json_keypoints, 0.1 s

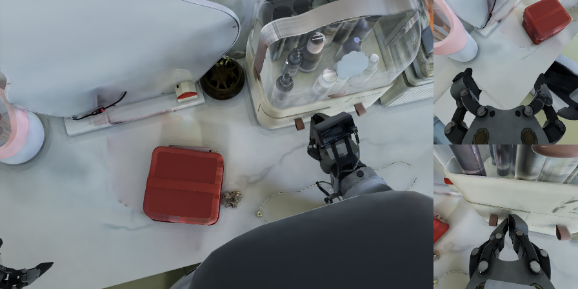R 373 -207 77, 91 17 -37, 19 -98 0, 0. L 278 370 153, 51 -57 -64, -74 -67 0, 119. Camera 190 41 1022, 19 -5 -98, -25 -97 0
{"right": {"points": [263.5, -227.6, 121.4, 370.9, -196.8, 76.7, 374.7, -216.5, 76.6]}, "left": {"points": [216.7, 438.4, 230.7, 226.4, 323.7, 153.3, 329.9, 416.6, 153.6]}}

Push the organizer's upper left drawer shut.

{"right": {"points": [265.1, -228.7, 123.0, 372.8, -197.9, 78.7, 376.5, -217.6, 78.6]}, "left": {"points": [216.6, 438.4, 230.7, 225.6, 323.5, 153.1, 330.2, 417.0, 153.5]}}
